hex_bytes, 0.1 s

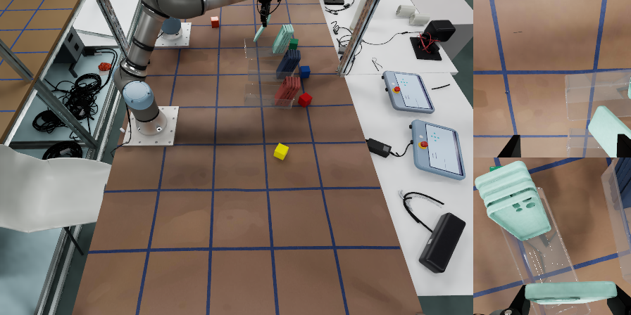R 148 795 1298, 12 99 -2, -24 1 -97, 74. L 18 740 1427, 0 94 -35, 100 0 1, 88. Camera 1006, -1 87 50, 100 1 0

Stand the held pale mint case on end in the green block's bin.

8197D080D8298577646E9800800800800800800000
